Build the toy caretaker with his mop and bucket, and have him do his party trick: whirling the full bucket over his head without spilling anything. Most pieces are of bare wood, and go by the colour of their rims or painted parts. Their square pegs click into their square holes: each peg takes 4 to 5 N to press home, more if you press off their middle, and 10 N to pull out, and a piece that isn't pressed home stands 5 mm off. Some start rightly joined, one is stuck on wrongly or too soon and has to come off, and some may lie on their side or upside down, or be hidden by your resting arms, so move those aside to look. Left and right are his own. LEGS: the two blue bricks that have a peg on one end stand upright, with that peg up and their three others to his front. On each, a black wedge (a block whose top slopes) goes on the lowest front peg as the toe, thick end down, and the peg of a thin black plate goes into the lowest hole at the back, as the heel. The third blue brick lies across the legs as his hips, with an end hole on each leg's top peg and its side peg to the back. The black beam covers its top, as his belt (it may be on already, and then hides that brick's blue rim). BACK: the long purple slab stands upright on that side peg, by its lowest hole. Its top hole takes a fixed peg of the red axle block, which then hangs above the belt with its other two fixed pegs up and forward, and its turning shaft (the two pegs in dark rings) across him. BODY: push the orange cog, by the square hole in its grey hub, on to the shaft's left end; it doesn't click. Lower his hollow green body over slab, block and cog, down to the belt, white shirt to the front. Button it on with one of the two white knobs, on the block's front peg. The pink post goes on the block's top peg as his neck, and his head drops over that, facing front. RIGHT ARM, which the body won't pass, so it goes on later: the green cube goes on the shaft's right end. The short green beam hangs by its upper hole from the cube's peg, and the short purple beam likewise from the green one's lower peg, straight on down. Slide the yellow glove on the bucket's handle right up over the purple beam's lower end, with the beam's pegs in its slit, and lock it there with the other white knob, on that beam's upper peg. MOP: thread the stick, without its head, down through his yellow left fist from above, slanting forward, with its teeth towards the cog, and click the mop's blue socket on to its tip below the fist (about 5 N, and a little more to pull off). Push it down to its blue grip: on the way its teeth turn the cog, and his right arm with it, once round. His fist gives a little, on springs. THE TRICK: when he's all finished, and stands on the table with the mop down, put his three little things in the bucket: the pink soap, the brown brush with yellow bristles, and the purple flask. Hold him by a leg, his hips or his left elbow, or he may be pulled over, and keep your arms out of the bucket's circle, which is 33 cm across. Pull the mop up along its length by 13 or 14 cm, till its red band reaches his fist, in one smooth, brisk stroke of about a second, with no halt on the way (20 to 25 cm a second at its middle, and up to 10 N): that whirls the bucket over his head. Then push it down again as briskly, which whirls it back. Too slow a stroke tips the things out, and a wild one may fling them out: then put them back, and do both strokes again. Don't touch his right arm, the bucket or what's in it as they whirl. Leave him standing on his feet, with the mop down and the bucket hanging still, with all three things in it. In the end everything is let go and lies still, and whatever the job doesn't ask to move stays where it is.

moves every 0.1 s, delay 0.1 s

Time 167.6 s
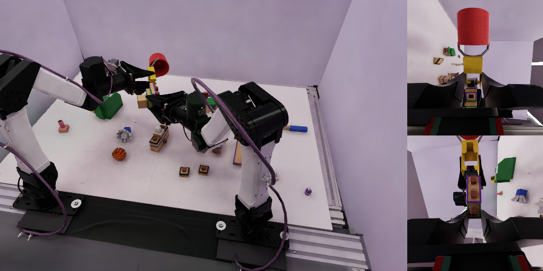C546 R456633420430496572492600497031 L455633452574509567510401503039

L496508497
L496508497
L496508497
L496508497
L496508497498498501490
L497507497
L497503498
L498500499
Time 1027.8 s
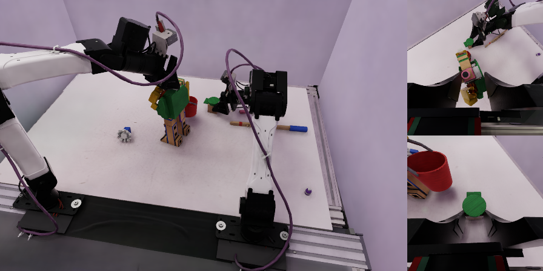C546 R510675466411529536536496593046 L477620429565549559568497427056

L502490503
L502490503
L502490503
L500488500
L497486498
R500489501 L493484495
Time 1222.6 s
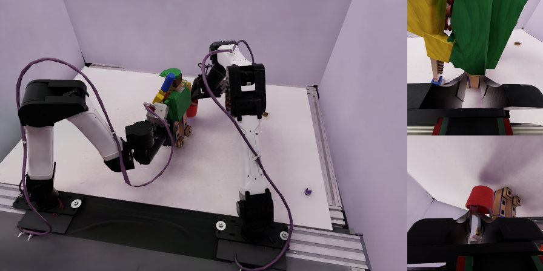C546 R488659455459589518518528406016 L472657419532502595595499468032

R497504502 L492518499498498509490
R498504501 L492517499498498509490
R498504501 L492518499498498509490
R498504501 L492518499498498509490
R498504501 L492517499498498509490
R498504501 L492518499498498509490
R498504501 L492518499498498509490
R498504501 L492518499498498509490
R498504500 L492517499498498509490
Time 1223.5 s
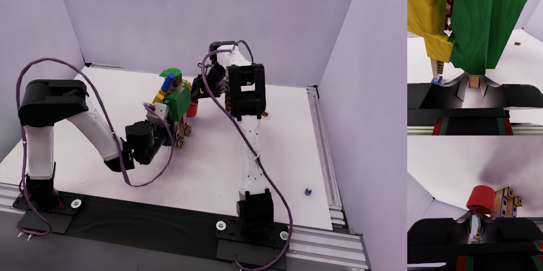C546 R488659455458589519518528406016 L472657419532502595595499468032

R499503500 L492518499498498509490
R499502499 L492518499498498509490
R499503499 L492518499498498509490
R499503499 L492518499498498509490
R499503499 L492517499498498509490
R499503499 L492518499498498509490
R499503499 L492518499498498509490
R499502499 L492517499498498509490
R499503499 L492518499498498509490
R499503499 L492518499498498509490
R499503499 L492518499498498509490
R499503499 L492518499498498509490
R499502499 L492518499498498509490
R498505498 L492518499498498509490
R497508498 L492518499498498509490
R497509498 L492517499498498509490
R497508498 L492518499498498509490
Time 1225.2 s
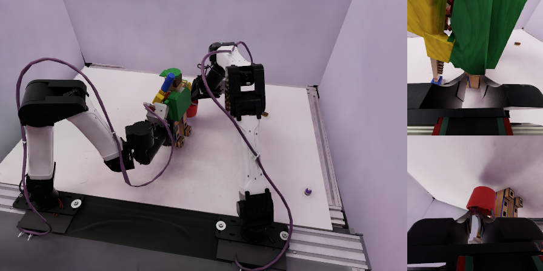C546 R487661455458589518518528406016 L472657419532502595595499468032

R497507499 L492518499498498509490
R498505499 L492518499498498509490
R499503499 L492518499498498509490
R500501499500500500514 L492518499498498509490
R500501499500500500507 L492518499498498509490
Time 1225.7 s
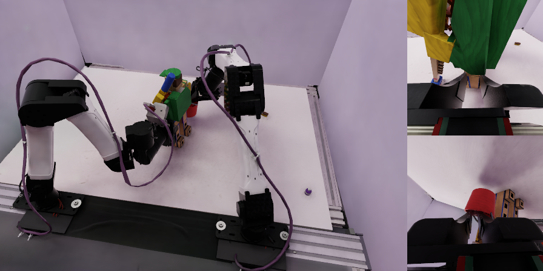C546 R487662455458589518518528406016 L472657419532502595595499468032

R500501499500501500506 L492518499498498509490
R501502498 L492518499498498509490
R501502498 L492518499498498509490
R502500498 L492518499498498509490
R503498499 L492517499498498509490
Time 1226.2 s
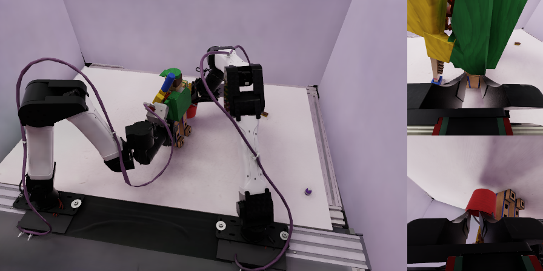C546 R486663455457588518518528406023 L472657419532502595595499468032

R503498499 L492518499498498509490
R503498499 L492518499498498509490
R503498499 L492517499498498509490
R503498499 L492518499498498509490
R503498499 L492518499498498509490
R503499499 L492518500498498509490
R503498499 L492518499498498509490
R503497500 L492518499498498509490
R503497499 L492518499498498509490
